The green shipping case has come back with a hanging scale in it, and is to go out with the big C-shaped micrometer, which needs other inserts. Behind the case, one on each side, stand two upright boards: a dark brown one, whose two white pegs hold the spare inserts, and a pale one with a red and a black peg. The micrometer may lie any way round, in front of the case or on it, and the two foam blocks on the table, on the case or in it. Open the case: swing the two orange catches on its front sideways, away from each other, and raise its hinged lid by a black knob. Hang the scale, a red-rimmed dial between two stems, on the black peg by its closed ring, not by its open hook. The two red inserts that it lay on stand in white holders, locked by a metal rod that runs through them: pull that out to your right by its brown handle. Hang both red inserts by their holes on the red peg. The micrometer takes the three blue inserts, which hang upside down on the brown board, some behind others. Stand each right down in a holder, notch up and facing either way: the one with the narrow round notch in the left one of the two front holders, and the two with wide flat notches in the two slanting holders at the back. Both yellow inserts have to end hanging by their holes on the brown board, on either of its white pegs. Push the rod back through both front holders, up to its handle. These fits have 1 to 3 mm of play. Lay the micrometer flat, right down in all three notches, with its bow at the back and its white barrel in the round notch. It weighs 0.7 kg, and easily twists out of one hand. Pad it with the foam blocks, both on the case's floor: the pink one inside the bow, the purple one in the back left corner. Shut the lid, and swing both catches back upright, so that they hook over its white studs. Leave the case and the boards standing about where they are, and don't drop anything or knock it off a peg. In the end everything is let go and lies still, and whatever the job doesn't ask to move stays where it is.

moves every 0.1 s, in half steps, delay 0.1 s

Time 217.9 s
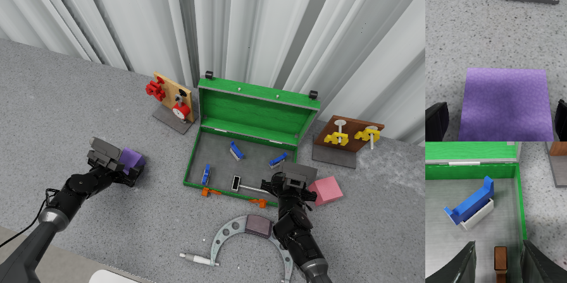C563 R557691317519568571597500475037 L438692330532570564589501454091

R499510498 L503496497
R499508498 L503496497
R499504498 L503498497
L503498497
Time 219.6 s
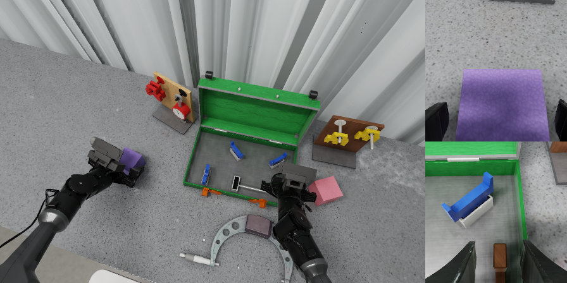C563 R557692317519568571597499475029 L439692330533570563588501453084

R500500500500500500479 L498500501501500502475
R498500501500500500492 L498500501500500500494
R498500501500500500491
R498500501500500500491
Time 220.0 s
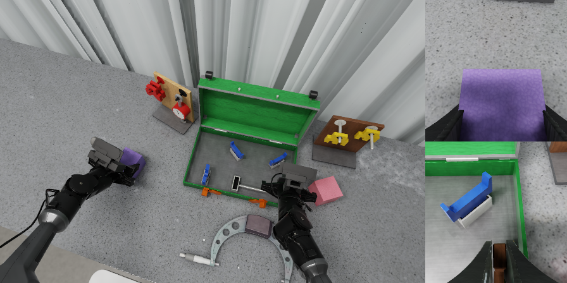C563 R557692317519568571597499475010 L439692330533570563588502452054

hold
hold
hold
hold
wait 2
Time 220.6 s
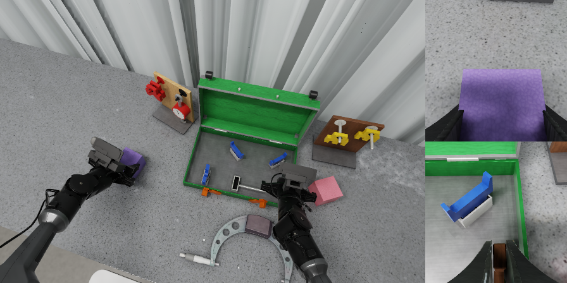C563 R557692317519568571597499475010 L439692330533570563588502452054

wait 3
R500496500 L500472500
R500492500 L502444499
R500490500 L522428506500496500500
R500490500 L541426516502494501500
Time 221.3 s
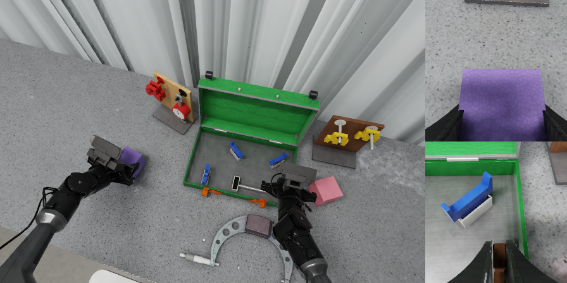C563 R557692317519568571597499475010 L440688330533571562587501452054

R500490500 L569448525502490499500
R500492500 L585464533504486499500
R502494499 L594478541504484499500
R502494499 L596482549506482500500
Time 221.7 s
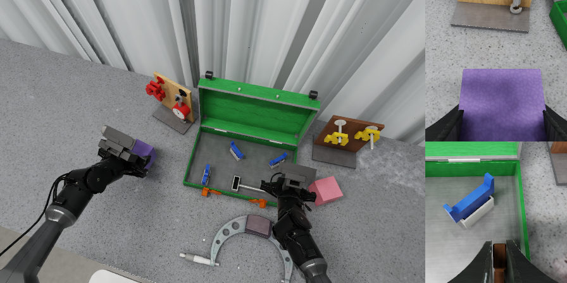C563 R557692317519568571597499475010 L452681332531573561589500455054

R502494499 L606474557512480499500
R502494499 L618468562514482498500
R502494499 L628466561514482498500
R502496499 L634464560512484499500
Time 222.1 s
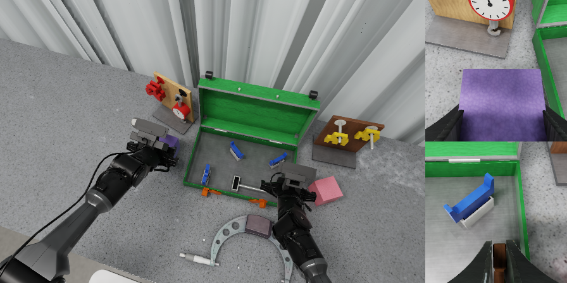C563 R557692317519569570597499475010 L470681339524574563594500465054

L629464557512484499500
R502496499 L622464553514486498500
R502496499 L594476543515488500500
L569484535515492500500
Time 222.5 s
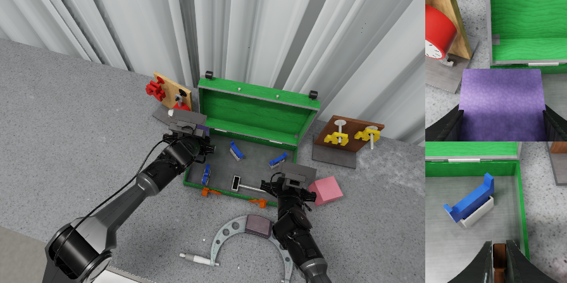C563 R557692317519569570597499475010 L492681346518575564597499474054

L536490526515496500500
L514488521516498500500
L501472518519500501500
L499460519519502501500
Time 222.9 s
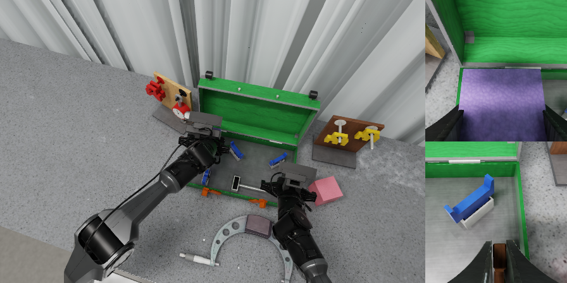C563 R557691317519568570597499475010 L499688347515576563598499478054

L501454518518504499500
L500452516518506499500
L500452516518506499500
L502452516518506499500
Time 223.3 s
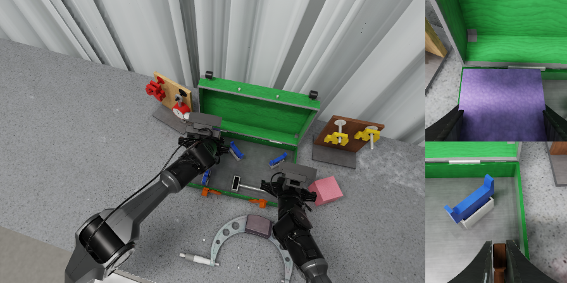C563 R557691317519568571597499475010 L499688348514576564598500478054

L500456515516504500500
L498462509515504500500
L499472504508502500500
L499486502
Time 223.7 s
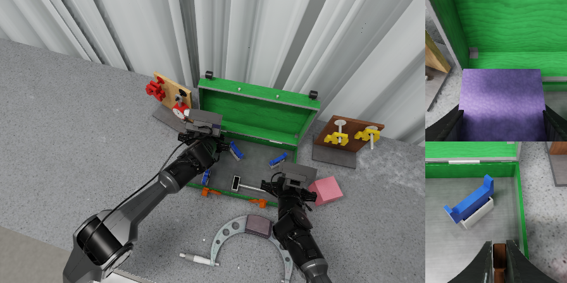C563 R557691317519568571597499475010 L499684350516571568597501476054

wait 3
R492500502 L500516500
R486500504 L499532502
R481500505 L501542502
R475500507 L501546502
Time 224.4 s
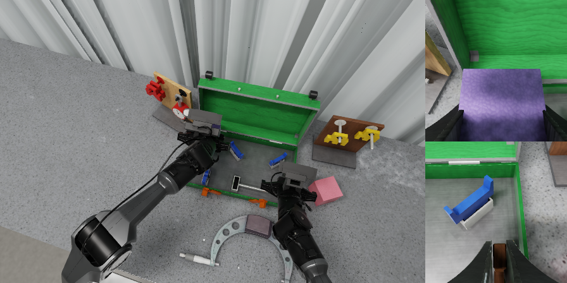C563 R557691317519568571597499475010 L499684350516570569597501476054

R473504507 L502540501
R473504509 L501538502
R475502509 L500530500
R479502506 L500524500
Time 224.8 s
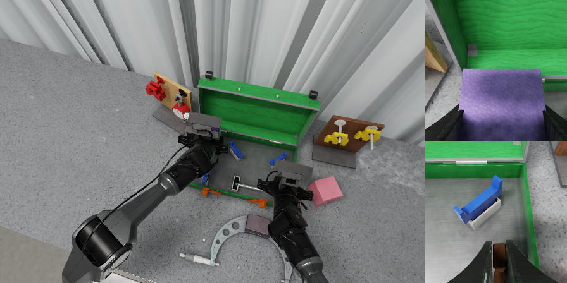C563 R554691318520568570597498475010 L499688350517569570597501476054

R485502504 L500520500
R486502504 L500520500
R488502503 L500520500
R488502503 L498520501
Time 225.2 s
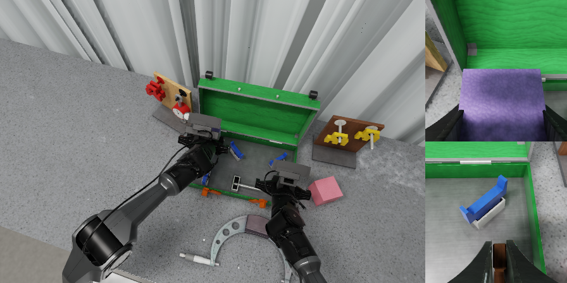C563 R553691318519569570597498475010 L499688350517570570597501476054

R488502503 L498518499
R493500504 L499510498
R497500503 L500504500
hold
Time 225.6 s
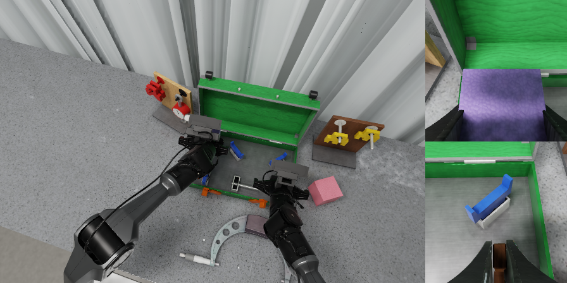C563 R552691318519569570597499475010 L499690350516570569597501476054

hold
hold
R486500504 L500500500499500498517
R473500507 L500500500499500498517
R463500510 L500500500499500498509
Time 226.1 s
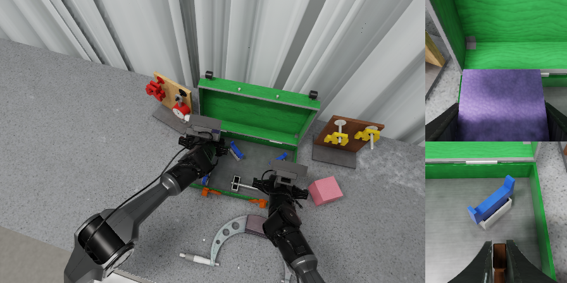C563 R551691319519568570597499475010 L499690350516570569597501476066

R459498511
R459500509 L498478499
R463500508 L497454497
R463500508 L495436491
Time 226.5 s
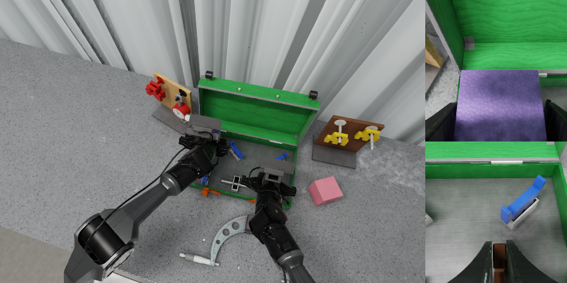C563 R544691321518568571597499476010 L500690350517570569597501476070

R463498508 L490424484
R465498507 L489430482
R465498507 L491444482
R467498507 L494464487
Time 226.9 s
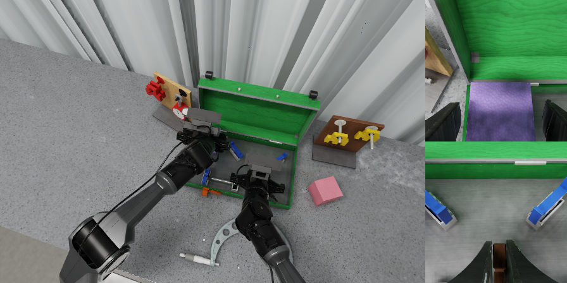C563 R536691323519568571597498476010 L499680349517570569597501476070

R470498506 L495480491
R478498504 L498488494
R482498503 L498488494
R494498500 L498488494
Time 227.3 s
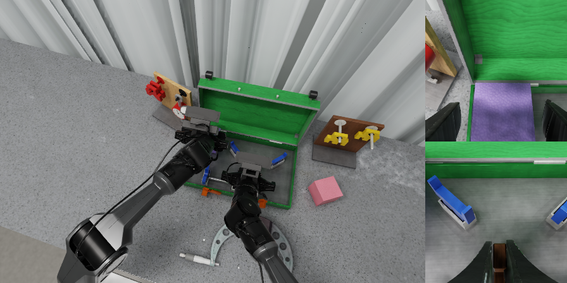C563 R531691324519568571597498475010 L498678348516571569597501476070

L498488494
L499490496
L501492498
L502496499
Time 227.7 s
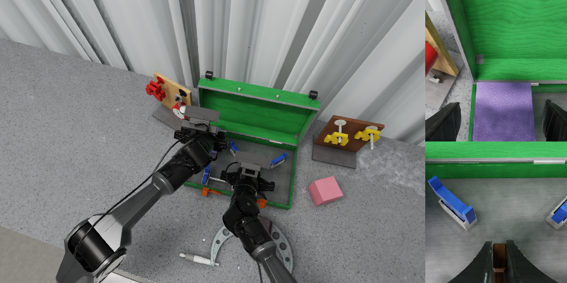C563 R530691324520568570597498475010 L498677348516571569597501477070

hold
hold
hold
R498498501501500502521 L479496454497500503481
R498498501501500502521 L457490410493500504481
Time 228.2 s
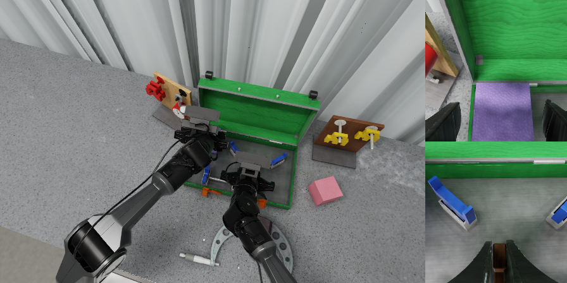C563 R530691324520568570597498475012 L498677347516571569597501476066

R498500501501500502515 L444490376490502503491
L440492369490502503500
L442504366492504502500
R504500499 L444514366493508504500
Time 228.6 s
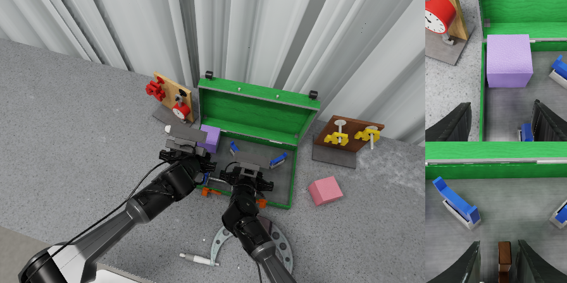C563 R529691324519568571597499475029 L489672327518574565597500474052

R504476493 L451526364493512504500
R503452487 L462532363493516504500
R515444457491490496526 L484544363493524506500
R526444427481482493526 L503552365492530508500
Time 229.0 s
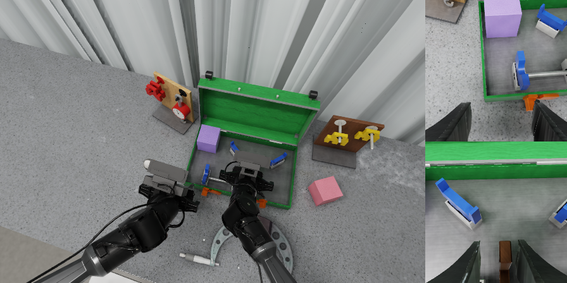C563 R529688323518569570597500475035 L482670302525574562594497465052

R544470393471468491513 L539562376491534513500
R559498372464462491500 L565568387490534515500
R565516365465458493500 L595574413491530519500
R559520364472456497500 L613580433491524521500
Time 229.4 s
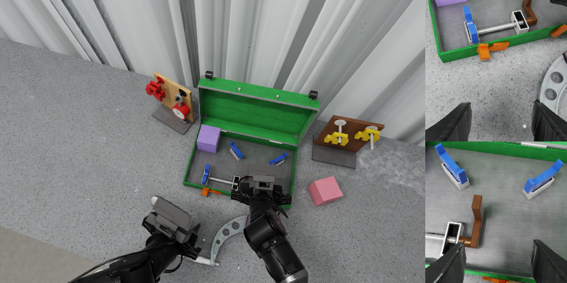C563 R536682305509578562600494492054 L489673280538575553584495446052

R550522369482456503500 L601586461495516520500
R547522372487458507500 L580586481496510518500
R544524377497464511500 L547580498499504513500
R540526380505468511500 L527572507499500513500
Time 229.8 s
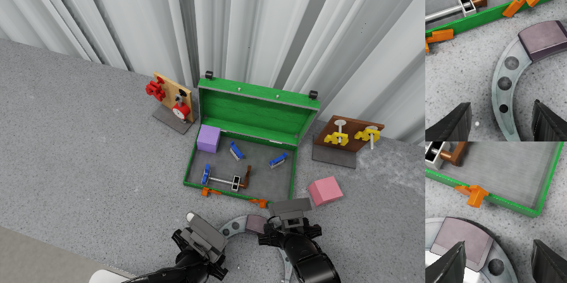C563 R547682281496584553599495516054 L504682272540579547578497438052

R528538410509478512500 L513558509499498511500
R515548440509484510500 L502550508499498513500
R501550481505494509500 L498544507499498513500
R493548506501498510500 L496544507499498513500
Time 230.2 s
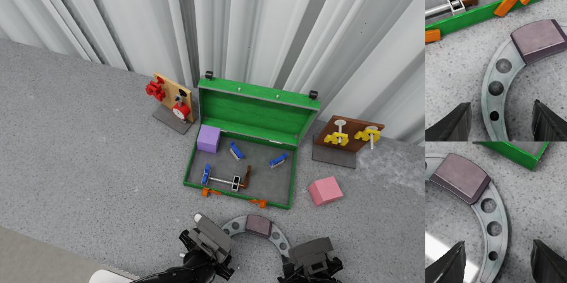C563 R554686264487582556595495530054 L507684272541578547578497437052

R490536517499502511500 L496544507499498513500
R490526517498504509500 L495544505499498513500
R490524515496504509500 L495534503499498511500
R491522515494504510500 L497520503500498506500
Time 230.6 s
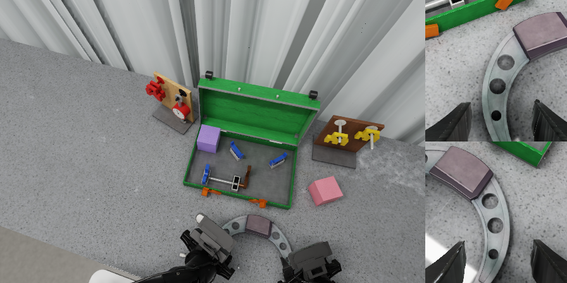C563 R554688264485580558595495531054 L507688273538580547578500437052

R491524513494504508500 L497508503
R491524513494504508500 L498504501
R492520510496504507500
R493512506497504505500
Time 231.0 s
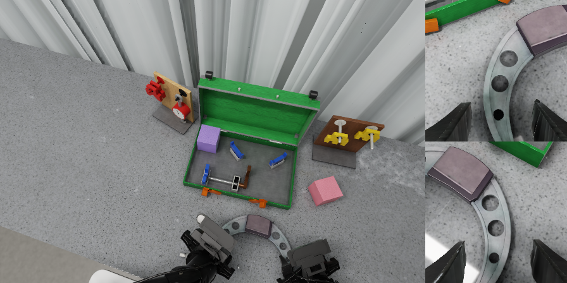C563 R553690265484580557595497531054 L506690273536581547578501438052

R497506503
hold
hold
hold
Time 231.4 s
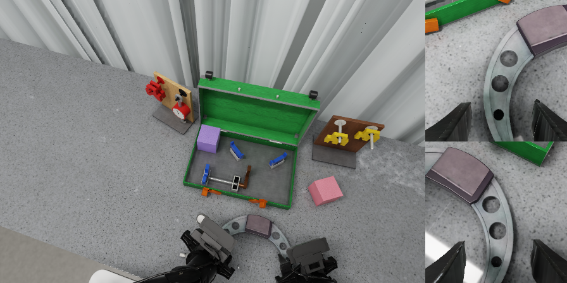C563 R553691266484581557596499529054 L506690273536581547578501438052

hold
hold
hold
hold
